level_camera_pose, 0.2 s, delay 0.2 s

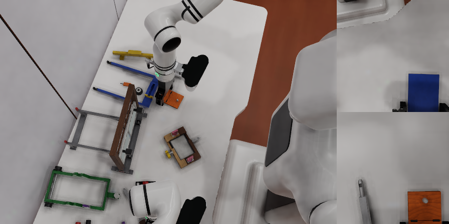R -10 935 435, 0 100 1, -45 0 -89, 56. L -31 936 74, 0 100 0, -44 0 -90, 56. Camera 949, 0 93 37, 100 0 0
R498734359500600501455500411056 L492734269500600500456500410056

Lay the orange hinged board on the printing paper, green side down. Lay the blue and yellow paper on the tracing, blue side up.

R498734359500600501455500411017 L493734268500600500456500410016
